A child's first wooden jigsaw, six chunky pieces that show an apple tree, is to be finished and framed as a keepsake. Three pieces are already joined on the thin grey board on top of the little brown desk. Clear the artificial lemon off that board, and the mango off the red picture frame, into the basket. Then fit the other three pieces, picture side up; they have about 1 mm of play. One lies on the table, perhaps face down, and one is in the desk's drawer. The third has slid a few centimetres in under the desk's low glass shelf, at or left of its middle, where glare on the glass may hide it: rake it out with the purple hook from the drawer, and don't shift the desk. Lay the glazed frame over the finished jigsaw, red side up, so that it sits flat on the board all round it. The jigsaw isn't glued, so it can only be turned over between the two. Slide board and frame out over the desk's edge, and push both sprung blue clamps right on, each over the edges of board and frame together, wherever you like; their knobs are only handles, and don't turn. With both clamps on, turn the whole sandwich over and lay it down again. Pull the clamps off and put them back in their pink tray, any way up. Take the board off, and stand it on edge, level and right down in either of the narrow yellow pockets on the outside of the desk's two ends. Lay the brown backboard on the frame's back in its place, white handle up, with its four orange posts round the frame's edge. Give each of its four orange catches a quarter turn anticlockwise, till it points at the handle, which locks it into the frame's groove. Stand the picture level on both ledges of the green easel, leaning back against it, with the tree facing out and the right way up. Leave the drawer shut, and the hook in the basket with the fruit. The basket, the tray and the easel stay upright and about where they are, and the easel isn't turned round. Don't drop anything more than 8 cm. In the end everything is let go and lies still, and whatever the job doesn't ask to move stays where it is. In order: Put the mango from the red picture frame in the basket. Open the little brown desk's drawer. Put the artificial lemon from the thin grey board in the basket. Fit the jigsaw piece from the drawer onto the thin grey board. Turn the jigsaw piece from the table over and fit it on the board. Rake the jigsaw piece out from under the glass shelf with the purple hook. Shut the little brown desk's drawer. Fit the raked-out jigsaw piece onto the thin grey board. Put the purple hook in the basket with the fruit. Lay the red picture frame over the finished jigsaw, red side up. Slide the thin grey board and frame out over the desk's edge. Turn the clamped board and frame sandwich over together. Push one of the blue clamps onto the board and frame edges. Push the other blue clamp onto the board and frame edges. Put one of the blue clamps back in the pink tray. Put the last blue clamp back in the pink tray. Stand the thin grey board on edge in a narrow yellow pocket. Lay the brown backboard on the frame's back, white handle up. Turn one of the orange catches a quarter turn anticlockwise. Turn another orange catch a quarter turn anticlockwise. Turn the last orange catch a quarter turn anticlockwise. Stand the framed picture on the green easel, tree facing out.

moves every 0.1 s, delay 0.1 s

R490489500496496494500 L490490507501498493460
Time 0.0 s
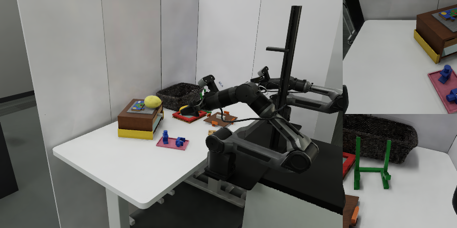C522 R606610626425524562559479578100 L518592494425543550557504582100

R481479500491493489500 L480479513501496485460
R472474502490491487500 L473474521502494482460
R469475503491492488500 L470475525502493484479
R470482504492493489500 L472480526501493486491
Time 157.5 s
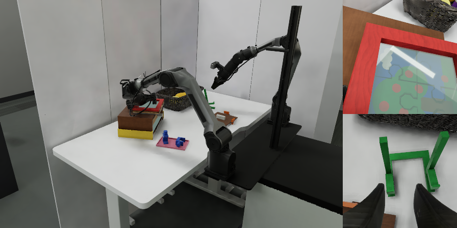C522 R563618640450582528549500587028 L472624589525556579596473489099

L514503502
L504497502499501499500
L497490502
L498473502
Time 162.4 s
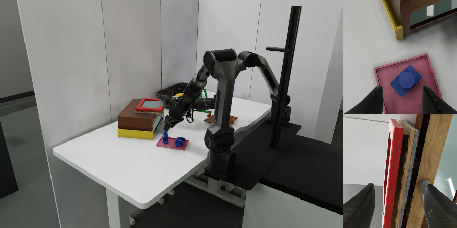C522 R504625589401508513509599509045 L499636544455585528555501584034

R500504492495501505500 L502501502
R500504493495501505500 L502501501
R500504493495501505500
R501504493495501504500
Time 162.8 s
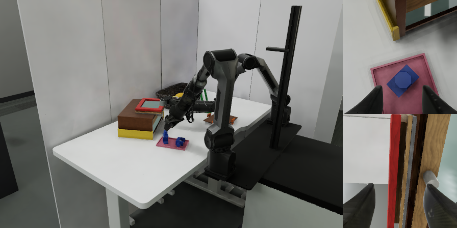C522 R504626586401503513503600504045 L499636544456585530556500583034

R501503496497501503500
R500502499
R500502501
R500503502
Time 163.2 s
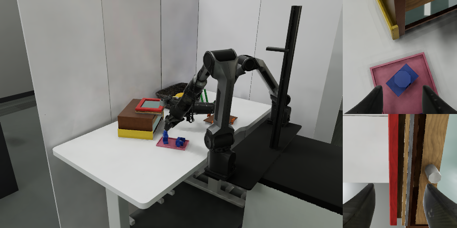C522 R504626585401500513500600500045 L499636544456585530556500583034

R500503502
R500504501
R500503501
hold
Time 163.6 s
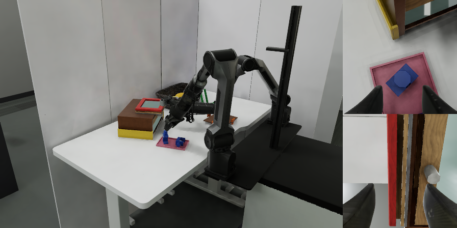C522 R504626585401500514500600500045 L499636544456585530556500583034

hold
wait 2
R489502502501500499500 L492509504
R478505504502500497500 L484517508
R481506504502500496500 L485515508
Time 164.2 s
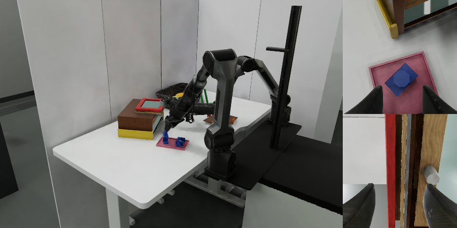C522 R502626585401499514499600500045 L499638545457585529557501582034

R480507505502500495500 L488513507
R480507505501500496500 L492512506
R482506505501500497500 L493511505
R484505505501500497500 L495507502
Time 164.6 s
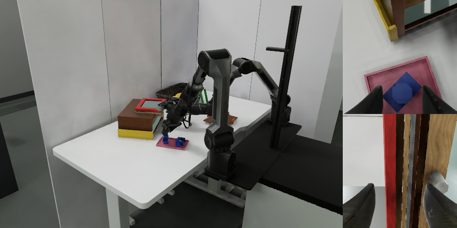C522 R496626585401500514500600500045 L496643546457585529557500582034

R486506505502500496500 L496504500
R487506505502500496500 L497502499
R489505504501500496500 L497501499
R490505505501500497500 L497501498
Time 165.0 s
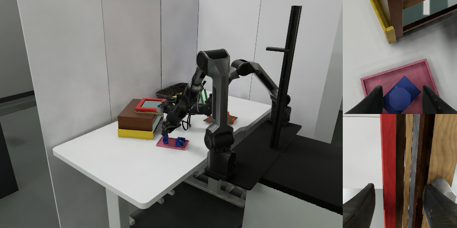C522 R491626585401500514500600500045 L496645547457585530557500582034

R493506504501500497500 L497501498
R496503504 L498500499
R499500502501500499500
R500500502
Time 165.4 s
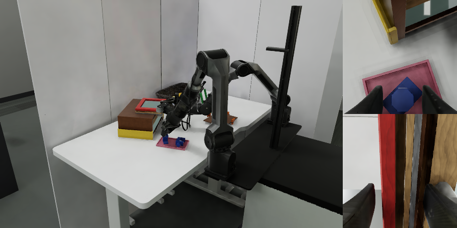C522 R489626586401500514500600500045 L495645547457585530557500582034

R500500502
hold
hold
R500500502
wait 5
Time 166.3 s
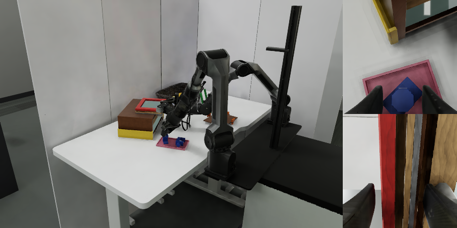C522 R489626586401500515500600501045 L495645547457585530557500582034

hold
hold
hold
hold
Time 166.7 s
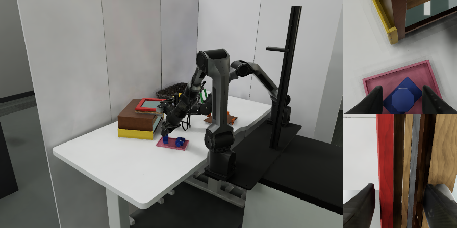C522 R489627586401501515501600501045 L495645547457585530557500582034

R501499500500500500460 L500500500500500500474
R501500500500500500460 L500500500500500500474
R501500500500500500468 L500500500500500500487
R500502500500500500475 L500500500500500500492
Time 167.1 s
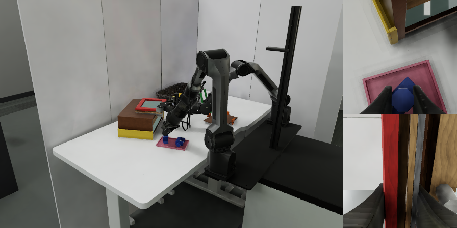C522 R489626586401500515501600500025 L495645547457585530557500582017

R500501500500500500475 L500500500500500500492
R500501500500500500475 L500500500500500500492
L498485501
L496470502500500501490
L495460503500500502490
R503501498 L490456505499501503490
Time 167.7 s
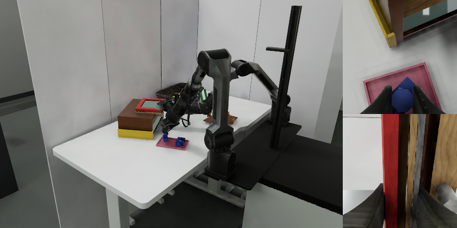C522 R489626586401500515501600500025 L495640548457585530557500582017

R507500497500502500490 L487457507498503503490
R509499496500503500490 L485457510498504504490
R508499497500503500490 L490467507498503503490
R505499497 L493466507499505502490
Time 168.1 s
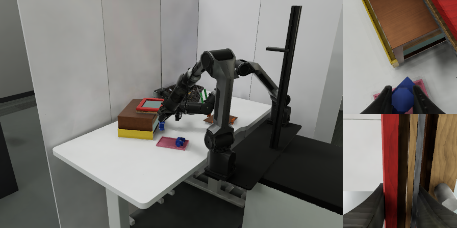C522 R491626586401500516501600500025 L491628551455584530559503581017

R503499497 L495462508500507501490
R502499498 L495456511500509500490
R502499498 L497465509500507500490
R502499497 L496470516500510499490
